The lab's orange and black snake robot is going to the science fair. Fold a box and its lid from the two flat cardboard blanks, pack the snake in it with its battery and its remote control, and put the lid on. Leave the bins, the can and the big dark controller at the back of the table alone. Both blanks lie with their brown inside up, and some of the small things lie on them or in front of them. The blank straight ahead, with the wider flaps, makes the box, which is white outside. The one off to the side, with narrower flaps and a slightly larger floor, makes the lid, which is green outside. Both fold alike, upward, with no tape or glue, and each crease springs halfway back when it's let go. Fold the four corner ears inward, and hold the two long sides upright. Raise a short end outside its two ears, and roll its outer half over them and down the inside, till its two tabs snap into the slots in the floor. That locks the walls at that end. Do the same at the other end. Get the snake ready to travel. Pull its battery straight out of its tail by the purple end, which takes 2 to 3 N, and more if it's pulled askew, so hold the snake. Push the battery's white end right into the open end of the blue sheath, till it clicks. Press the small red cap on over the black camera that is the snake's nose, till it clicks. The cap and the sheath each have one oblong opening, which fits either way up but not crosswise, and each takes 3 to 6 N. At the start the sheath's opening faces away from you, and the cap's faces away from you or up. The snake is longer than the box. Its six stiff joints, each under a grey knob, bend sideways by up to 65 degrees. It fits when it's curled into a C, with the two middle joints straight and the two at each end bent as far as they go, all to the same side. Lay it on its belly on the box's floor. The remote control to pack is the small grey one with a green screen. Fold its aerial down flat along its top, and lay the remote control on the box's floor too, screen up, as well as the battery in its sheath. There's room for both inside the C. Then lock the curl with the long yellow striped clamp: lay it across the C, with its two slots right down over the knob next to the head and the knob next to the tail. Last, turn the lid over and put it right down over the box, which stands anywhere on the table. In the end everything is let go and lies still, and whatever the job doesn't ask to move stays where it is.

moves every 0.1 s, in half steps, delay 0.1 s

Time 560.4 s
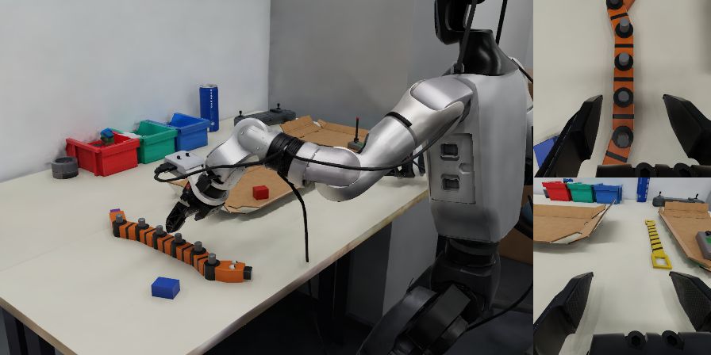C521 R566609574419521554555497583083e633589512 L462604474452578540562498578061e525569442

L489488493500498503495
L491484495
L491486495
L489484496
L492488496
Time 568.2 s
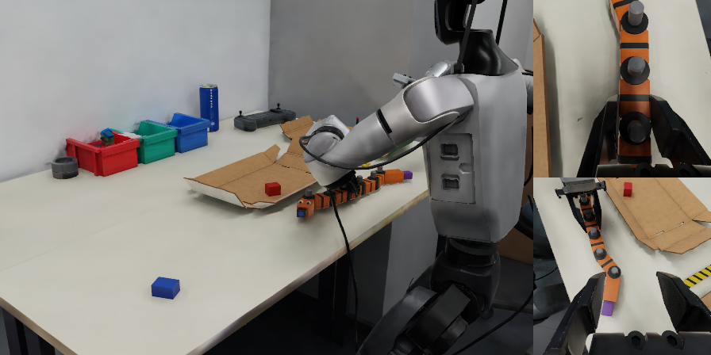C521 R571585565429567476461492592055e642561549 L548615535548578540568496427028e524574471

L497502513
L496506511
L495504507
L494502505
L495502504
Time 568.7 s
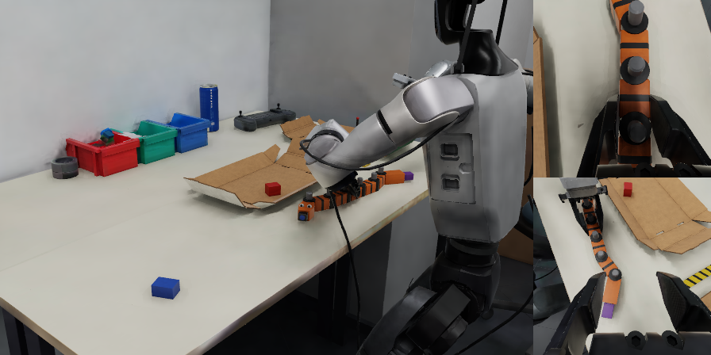C521 R571585565429567476461492592055e642561549 L549616536548577542567498426028e525575472

L495502504
L494502502
L494502502
L495502504
L494502502
L494502502
L494502502
L494502502
L494502502500496500523
L494502502500496500523
L495502504502496499519
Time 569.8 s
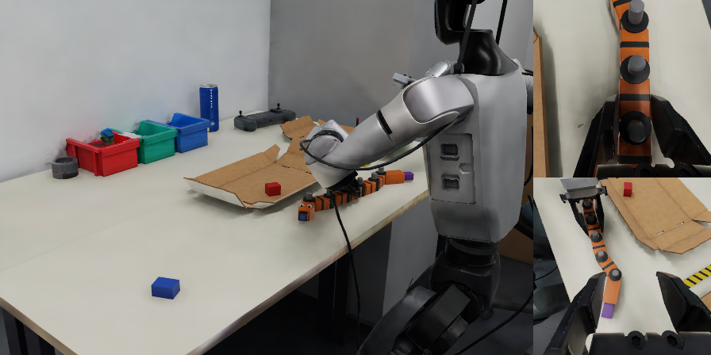C521 R571585565429567476461492592054e642561549 L549616536548577541567498426039e525575472

L497496505
L497494505
L500494503
L501496502
L496468498
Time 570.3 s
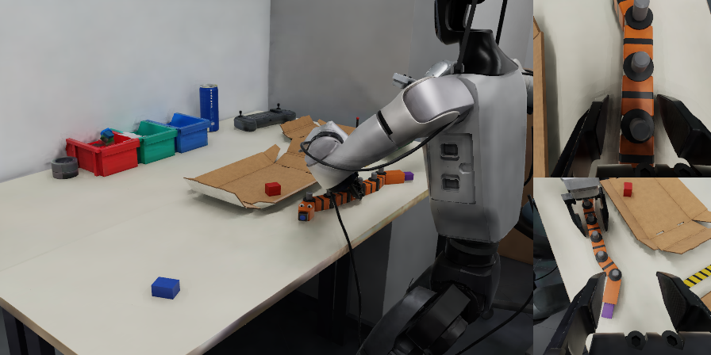C521 R571585565429567476461492592054e642561549 L548617537547577543568498427050e525575471

L491440492
L489420491
L484426490500490497500
L473438489502480496500
L457464489505468496500
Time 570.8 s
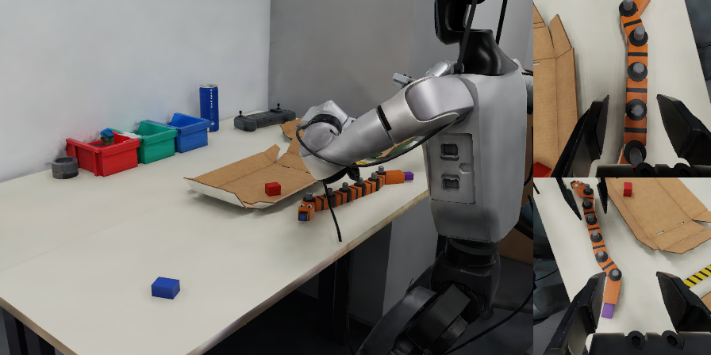C521 R571585565429567476461492592054e642561549 L545604535545577545571500429050e522571470

L450482493507460496500
L442496494507456496500
L441498495507454496500
L438498495506454498500
L438498492506454498500
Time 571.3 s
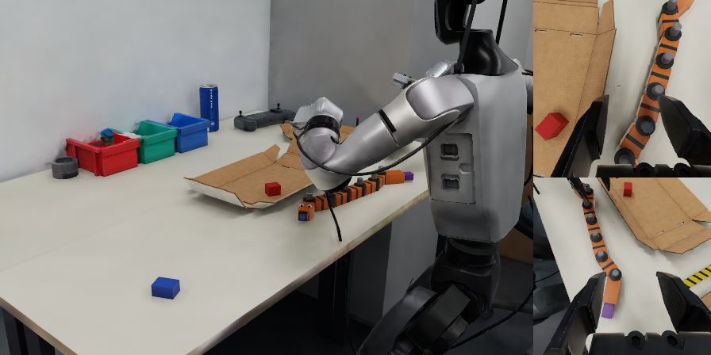C521 R571585565429567476461492592054e642561550 L533602534530574561589501454050e523573463

L438500492507454499500
L441500492509456498500
R482510479500494497500 L445500494507460496500
R462522458499490493500 L447500493506462498500
R458526447499486493500 L458502493503468497500
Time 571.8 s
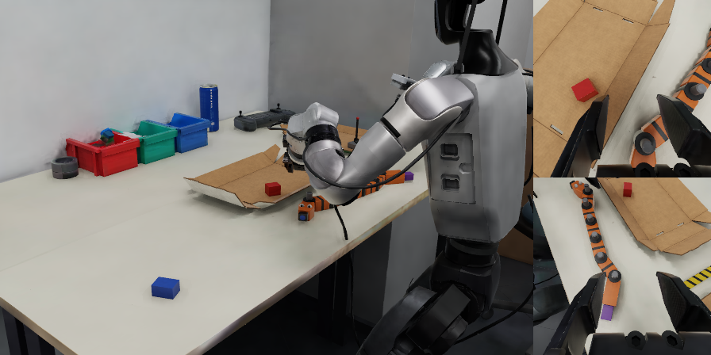C521 R568586564430567475460491591054e641561550 L520602533509569572599502486050e526578460

R460534443498486488500 L458504491503468497500
R457534439498486488500 L457506492503468497500
R460534443498486488500 L460506489502470499500
R463538440497486487500 L457506489503470500500
R460540437497486487500 L454506489503468500500
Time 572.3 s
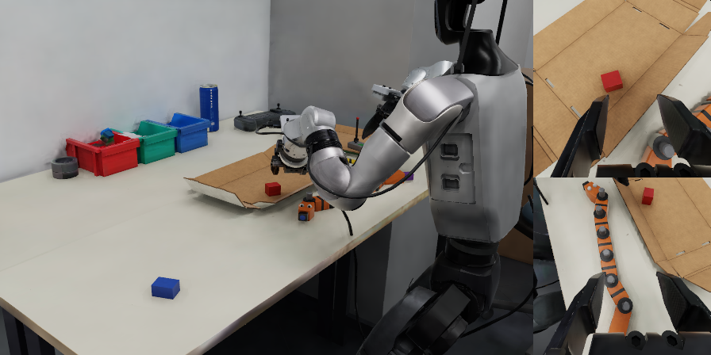C521 R558590552436571469450493586054e632562556 L512602533493566575600500510050e530582461

R462536443498486488500 L458506491503470500500
R464538444500486487500 L458506491502470499500
R463536447500486487500 L458508488502470499500
R464534451501488489500 L461508488502472499500
R480528473502494490500 L475508492500482500500
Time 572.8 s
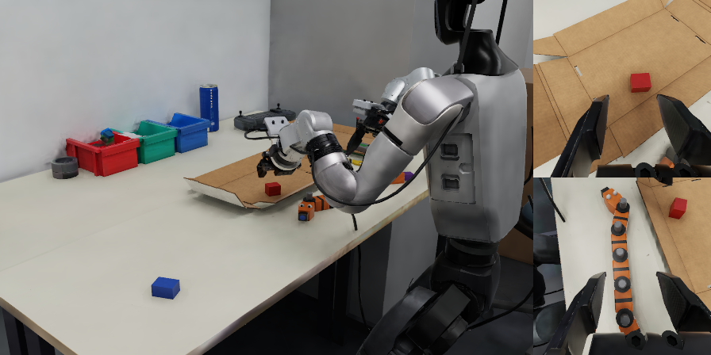C521 R548596539445574460440499580054e619567560 L502602532476563574595498532050e533584463

R484522477502494493500 L491506495497492500505
R479516478502494496500 L499506496497498500505
R477512475503494497500 L503506497
R480512483503494497500 L504504502
R484510484503494497500 L504504502
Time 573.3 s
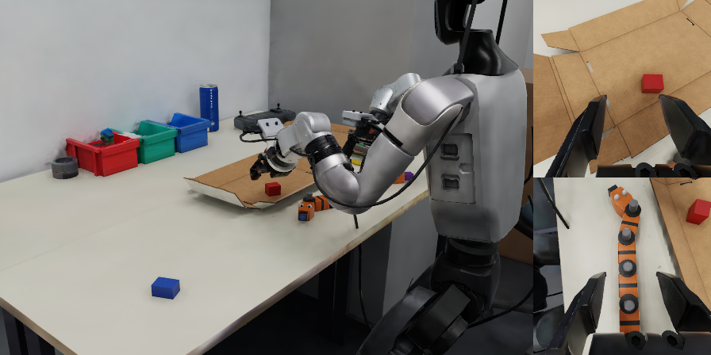C521 R544600534451576458436502577054e611569560 L499603531471563572592498539054e533585464

R484506487 L504504502e494496492
R486504486 Le494494492
R486504486503496500500 L507502502
R484504487 L505498503
R487502490503496500500
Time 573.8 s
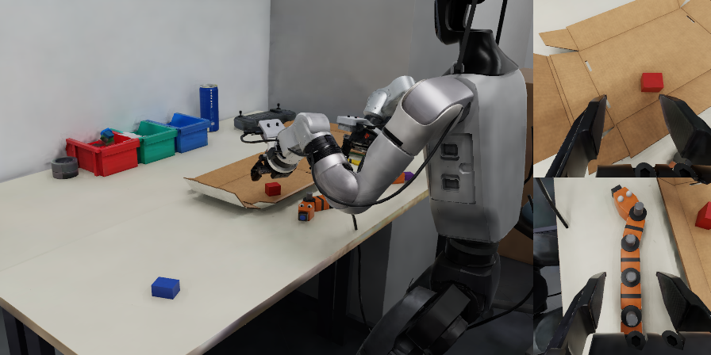C521 R541602531454578457435503576054e607570559 L500603531471564572592498538054e533585463

R492500494
R495498497
R495496497
R493496498
R493496498
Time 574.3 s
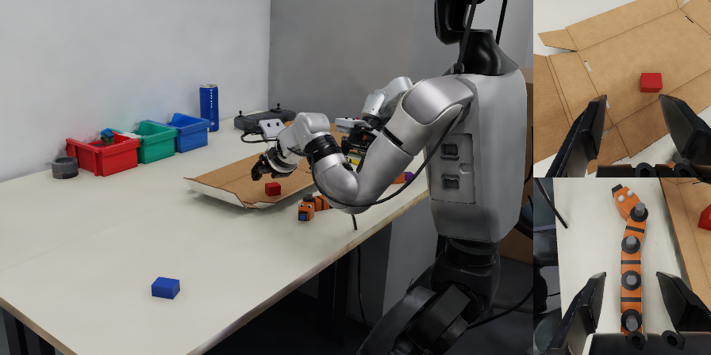C521 R541603530455578457434503575054e605570559 L500603531472564572592498538054e533585463

R495496497
R497496497
hold
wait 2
R491528492 L514510522492500496500
R483556486 L529520544485500494500
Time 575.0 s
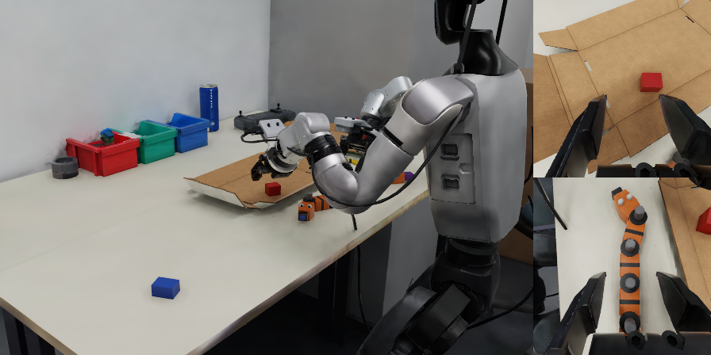C521 R540603530454578457433501575054e604571559 L500603531472564572592498538054e533585464

R485554489 L528524537485500494500
R491550495 L512544524485498497500
R489550493 L503554526487498497500
R493538495 L499558530493500498500
R499522498 L494556521
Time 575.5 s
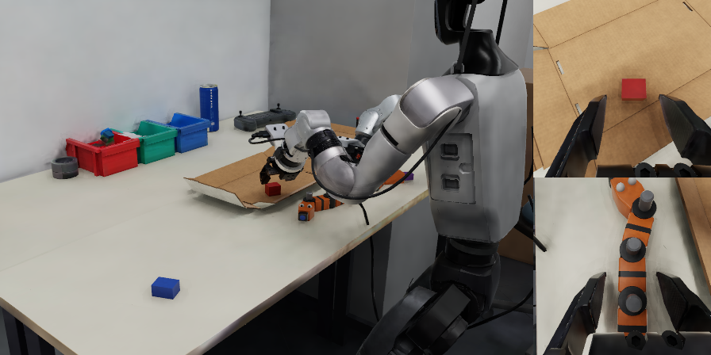C521 R537613527454578457433501575054e603575556 L505610540475571566593497538054e534584472

R501508502499502498460 L495534512
R503506500499502498460 L501518507
R502504499499502498460 L501508502
R502504499499502498472 L501504502
R503502497499500498472 L503506500
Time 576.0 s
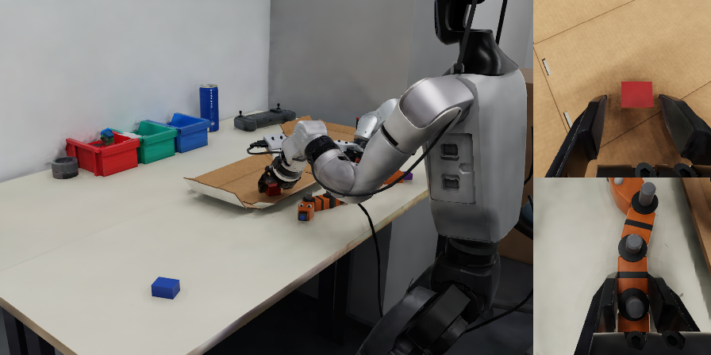C521 R536614527453578458434501575028e603576555 L504615542475571565592498538054e535584474

R503502497499500498472 L503504500
R503502497 L502504499498500501460
R503502497 L502502499498500501460
R502502499 L500502500500500500460
L500500500500500500473
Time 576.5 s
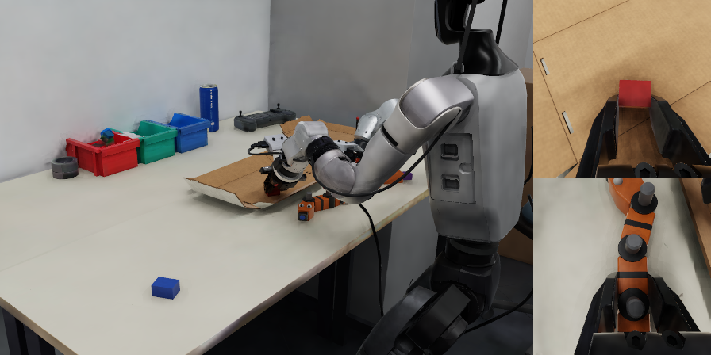C521 R536614527453578458434501575028e603576555 L504616542474572565593499538028e535584474

L500500500500500500473
L500500500500500500473
R502504499
R502508499
R502508499 L499472493500508500490
R502506499 L497442487500518500490
R504506499 L497420484500524500490
R504506499 L510428471503530497490
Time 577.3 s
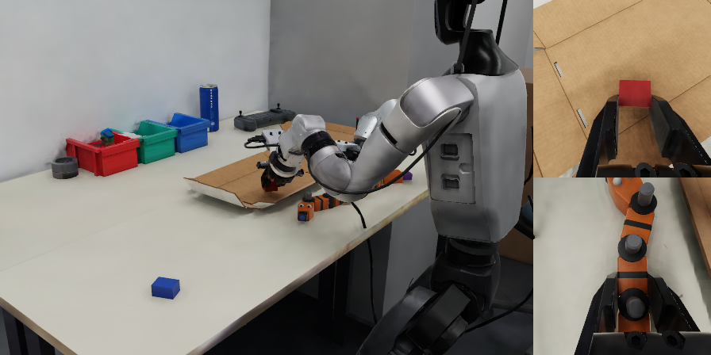C521 R536614527453577458434501575028e603576555 L502610539477572566594500533028e532582471

R504506499 L517444449502532496490
R504506499 L518460456503526497490
R504506499 L525480453502526496490
R504506499 L528492440502524496490
R504506499 L522494427503526500490
